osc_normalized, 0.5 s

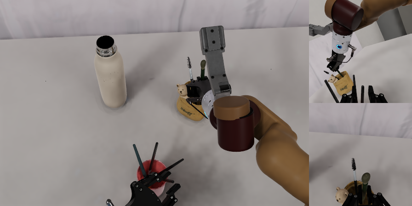R 639 -95 112, 78 -1 -62, 2 -100 4, 8. L 403 7 119, 61 -79 0, -69 -54 -48, 24. Camera 168 60 782, 53 -5 -85, -9 -100 0

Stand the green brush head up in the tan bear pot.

[-0.007, -0.003, -0.022, -0.008, 0.000, -0.005, 0.37, 0.007, -0.010, 0.001, -0.004, 0.001, -0.002, 1.00]
